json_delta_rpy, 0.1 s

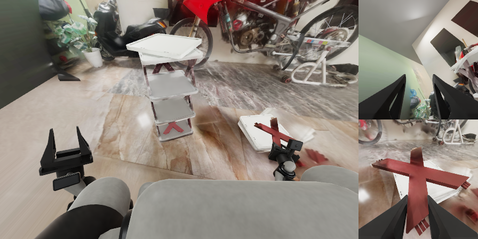R 421 -451 181, 92 -32 -22, -32 -95 0, 33. L 255 361 488, 57 -4 82, 52 -75 -40, 46. Base. Camera 64 58 733, 70 2 -71, 2 -100 -1

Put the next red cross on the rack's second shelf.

{"right": {"position": {"x": 6.1, "y": 6.1, "z": 2.8}, "rotation": {"roll": -0.1, "pitch": -0.4, "yaw": 0.8}, "grip": 0.00}}
